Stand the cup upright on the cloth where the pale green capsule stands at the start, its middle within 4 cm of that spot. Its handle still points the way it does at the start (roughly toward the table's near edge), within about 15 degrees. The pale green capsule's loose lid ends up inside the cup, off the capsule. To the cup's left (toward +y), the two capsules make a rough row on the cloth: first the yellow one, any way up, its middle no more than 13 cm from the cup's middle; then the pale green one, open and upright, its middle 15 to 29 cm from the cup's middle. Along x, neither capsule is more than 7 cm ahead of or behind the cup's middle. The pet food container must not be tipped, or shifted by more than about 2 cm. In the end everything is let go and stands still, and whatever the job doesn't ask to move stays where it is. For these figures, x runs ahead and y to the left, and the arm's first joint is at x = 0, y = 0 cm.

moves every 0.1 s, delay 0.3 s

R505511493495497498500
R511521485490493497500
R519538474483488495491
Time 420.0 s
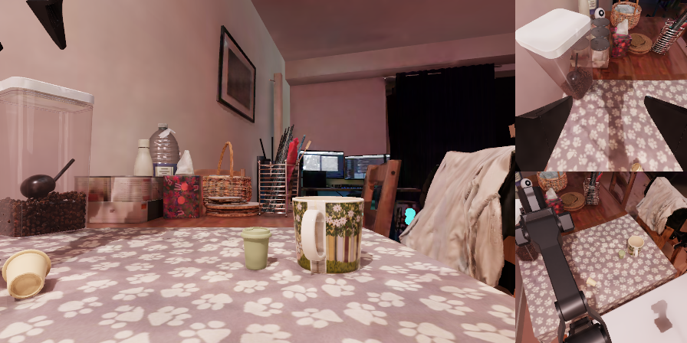C498 R421456351504564576600498497087

R523547467479484494491
R527553463475482492493
R527553463475482492500
R527553462475482493494
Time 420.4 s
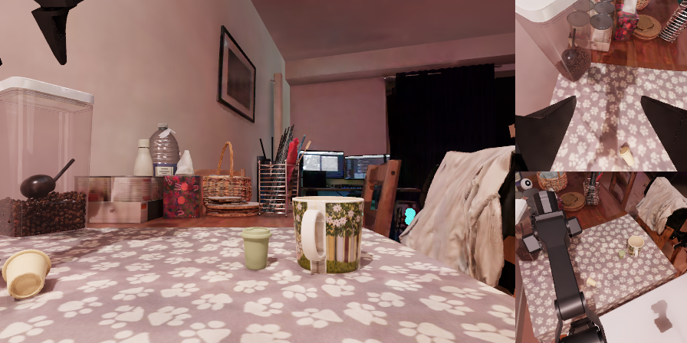C498 R427466344499576565599494509077

R527554462475482493495
R528553462475482493493
R528553463475482492495
R522542470480485494500
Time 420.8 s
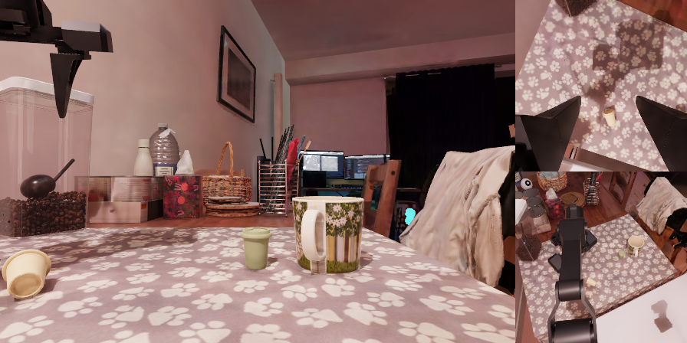C498 R437487328494594534593493536066

R517532477485489495500
R509515488493494498500
R503506495497498499500
hold
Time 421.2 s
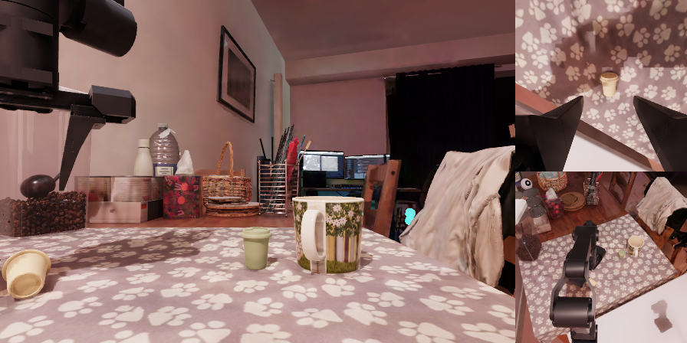C498 R447506315498600503582500558059

hold
hold
hold
R501514504
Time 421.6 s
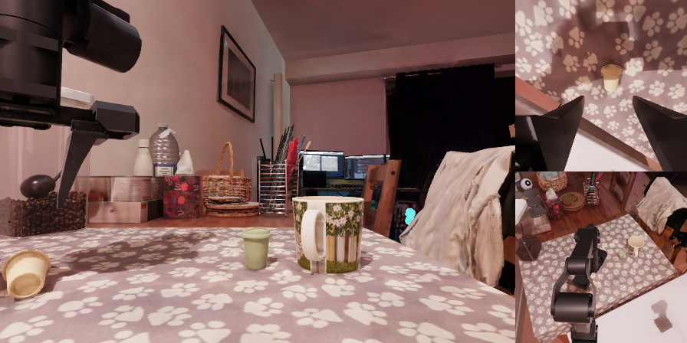C498 R448508313500600498580501560058

R502528508
R502537507500501500496
R502538505
R501528502
R500517500
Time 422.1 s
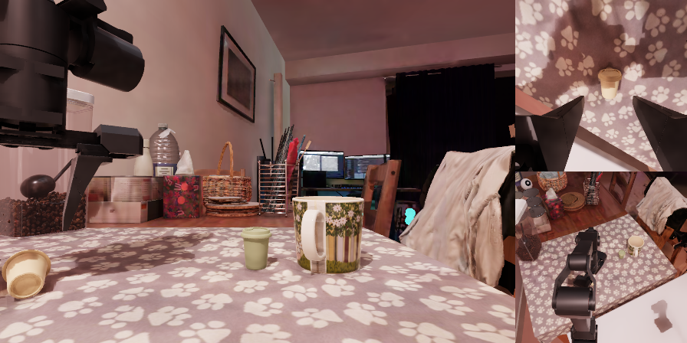C498 R449515314500600498580501560058

R500507501500500500466
R500503501500500500466
R501500501500500500482
hold
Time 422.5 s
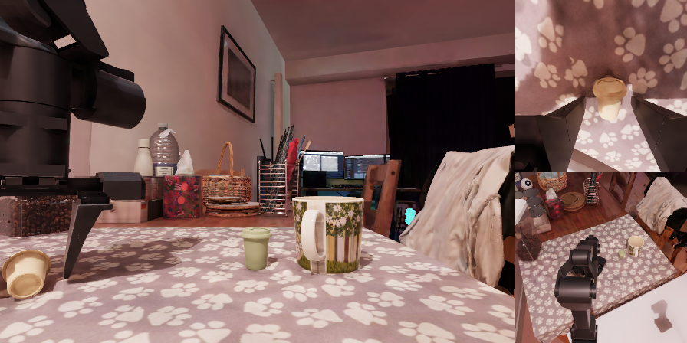C498 R449525315500600498580501560047

hold
hold
R500491500501500500506
R500483500
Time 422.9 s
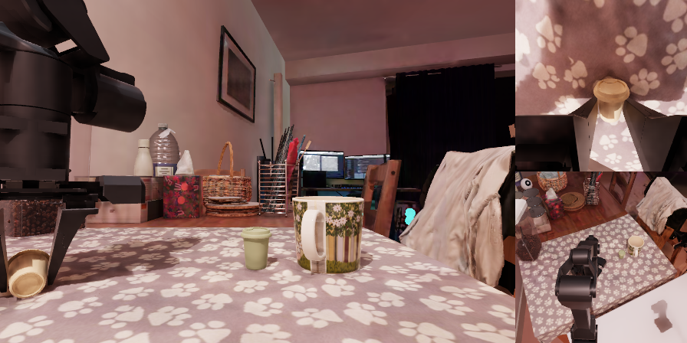C498 R449526315500600498580501560025

R501476501
R500474500
R500484500
R500495499
hold
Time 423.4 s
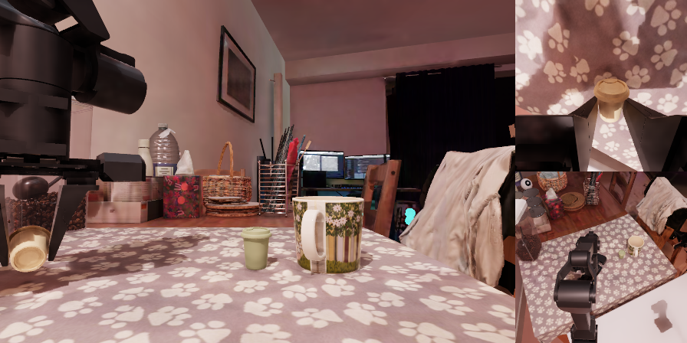C498 R449519315500600498580501560025

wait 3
R510500507500506500500
R519500513500511500500
R533500523500521500500
R543500529499527500500
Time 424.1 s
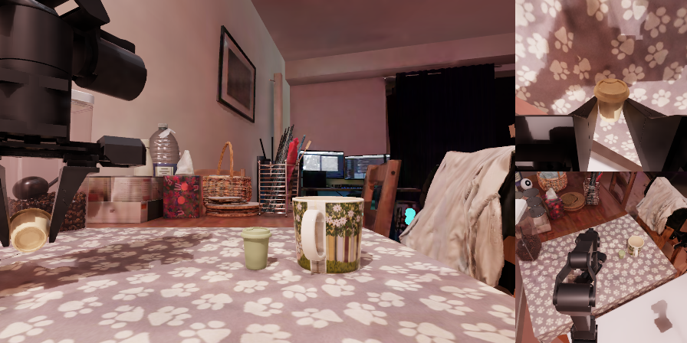C498 R450516316500600499581501559025

R548503533500530500500
R547506532500529500500
R532514522500520500500
R518519512500511500500
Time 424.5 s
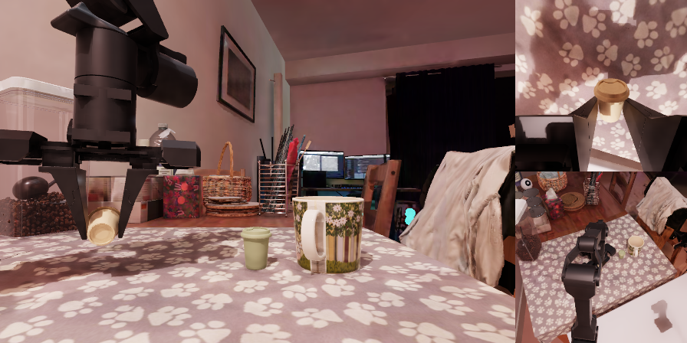C498 R463517325499600498595501533025

R506518504500504500500
R503512501
R500506500500501500522
R500503499499500501522
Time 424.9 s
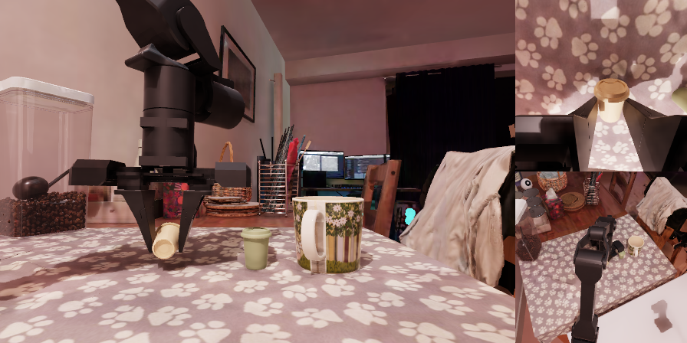C498 R475523333499600498600501509025

R500500500500500500512
hold
hold
hold
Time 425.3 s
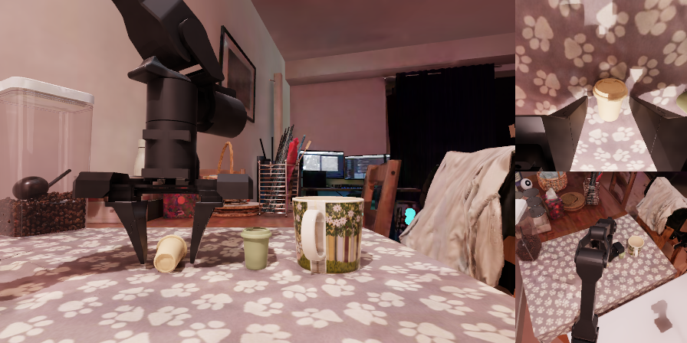C498 R475525333499600498600501508048

hold
R500487500
R500473500
R502454501500504500500
R504444500500509500500
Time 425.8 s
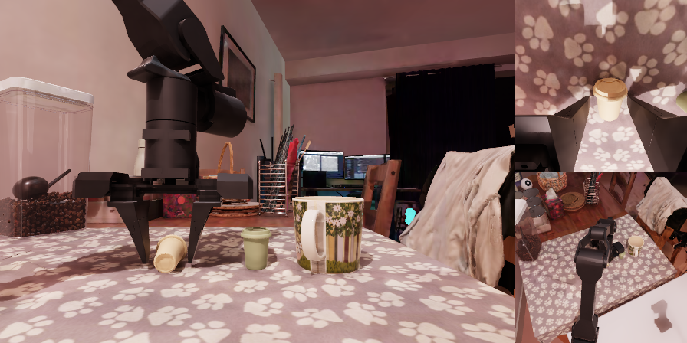C498 R475525333500600498600501508045

R509456500500522500500
R514475500500533500500
R516490501500538500500
R515494500500537500500
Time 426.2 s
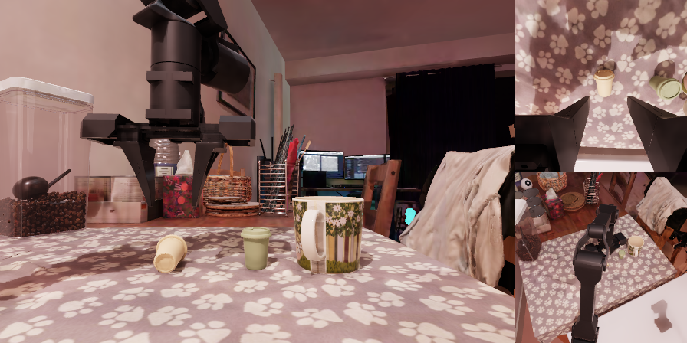C498 R476507333499600498600501499045

R515498500500537500500
R516499501500537500500
R517501501500537500500
R519502500500537500500
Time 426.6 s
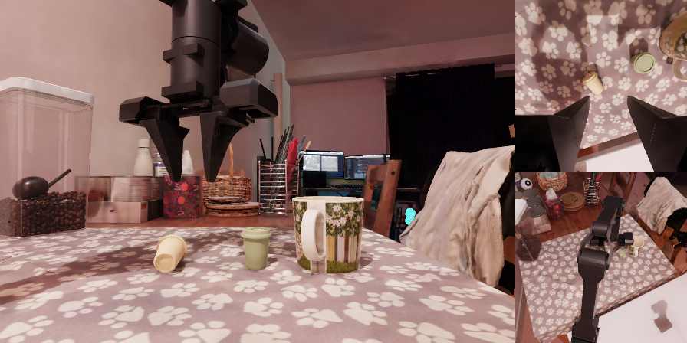C498 R482502333499600498587499451045

R522505500500537500500
R525507501500537500500
R527512501500527500507
R528515500500518500507
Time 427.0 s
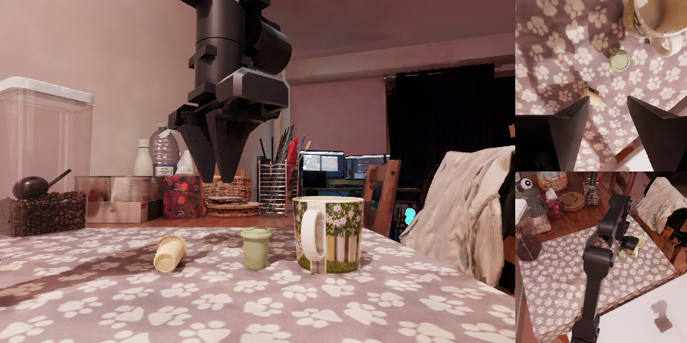C498 R490503333499600497551498414045

R516510500500508500500
R505503500
hold
hold
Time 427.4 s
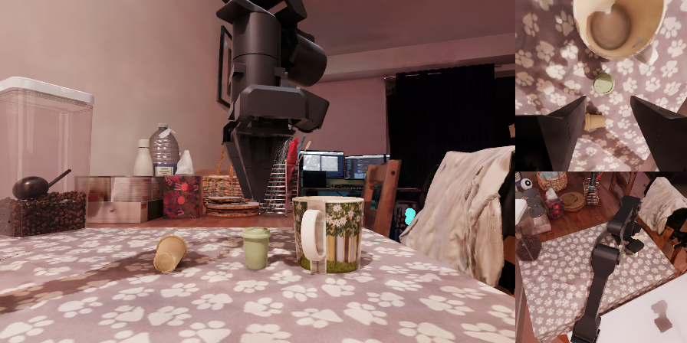C498 R500508333498600497519497402053

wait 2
R500510503
R499519505
R498522504
R499521502
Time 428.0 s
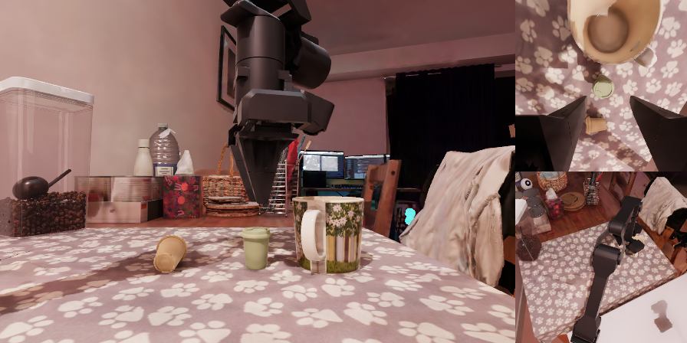C498 R500509333498600497517497402052

R500515501
R500511501
R499506500500499500477
R500503500500500500477
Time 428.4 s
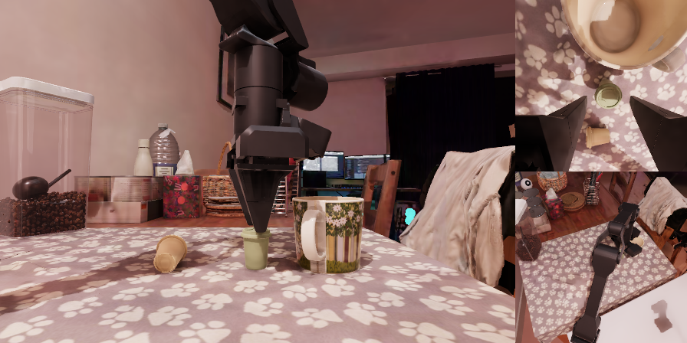C498 R500517334499600497518497402052

R500501500499500500490
hold
hold
hold
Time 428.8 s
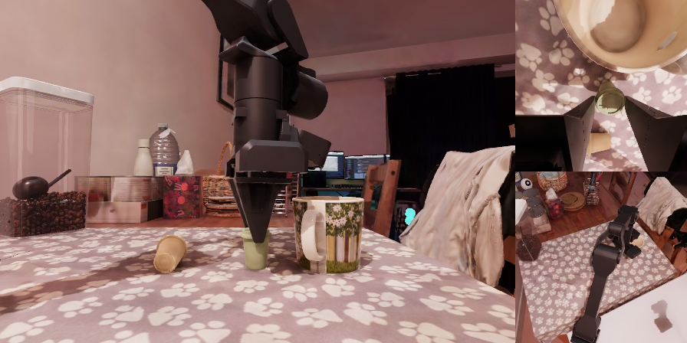C498 R499519334498600497518497402032

R500500500500500500507
R500486500
R500472500
R512459501502493496500
R524453501504485493500
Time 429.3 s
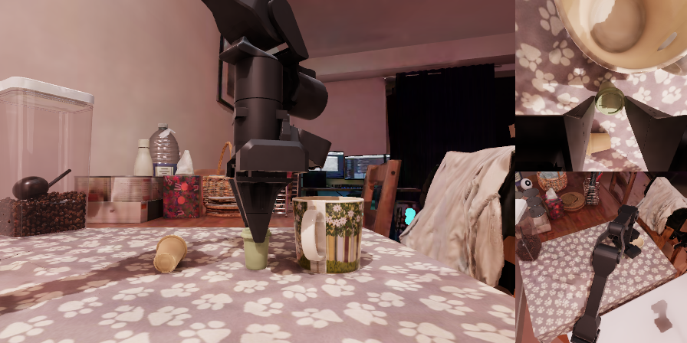C498 R500518334498600497518497402032

R539470500505476488500
R546490500506471486500
R541502501505475488500
R532501500504481491500
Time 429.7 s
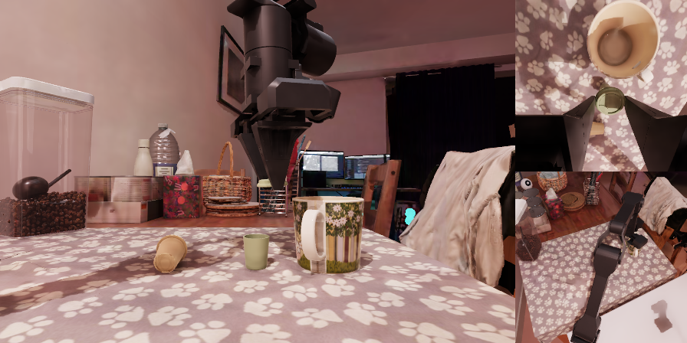C498 R506503335505600501531499405033

R516500501503491495500
R506499501501497498500
hold
hold
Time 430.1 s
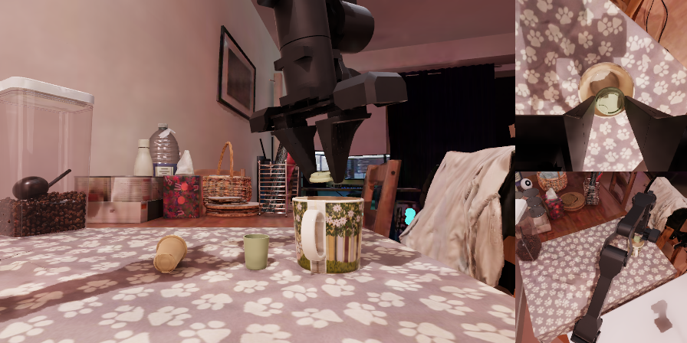C498 R520503335517598511559499419033

hold
hold
hold
R501511503499500502500
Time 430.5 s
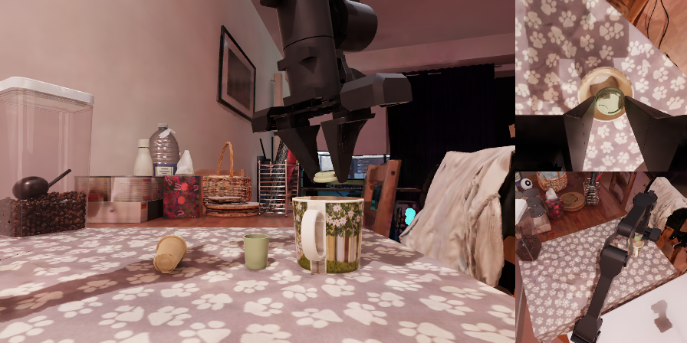C498 R521503335517598512560499420033

R503521505497500504500
R504527505497500503500
R504526505
R503521503
R502515502
R501506501500500500514
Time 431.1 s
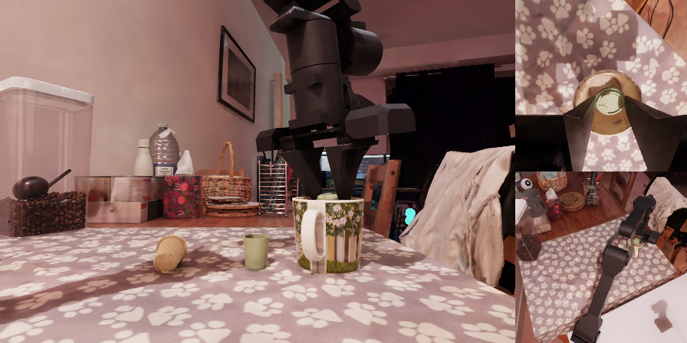C498 R522511337514599509560499420033

R500502500500500500508
hold
hold
hold
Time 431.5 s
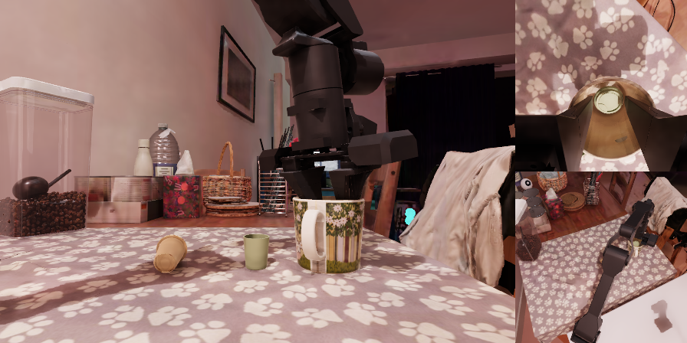C498 R523516337514599509560499420039

hold
R498486499502500499500
R496471497503500497500
R483465496502510501500
